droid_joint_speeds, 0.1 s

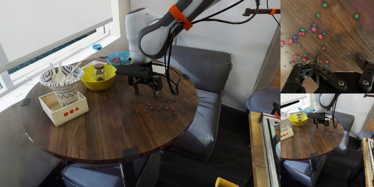R joints -6 22 5 -115 -4 131 94, 575 -12 5, -12 0 -99, 99 -7 -12, 88. Camera 328 583 465, 35 -75 -57, -91 -42 -1

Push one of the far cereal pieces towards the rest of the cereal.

[0.00, -0.17, 0.00, -0.24, 0.01, 0.06, -0.02, 0.00]
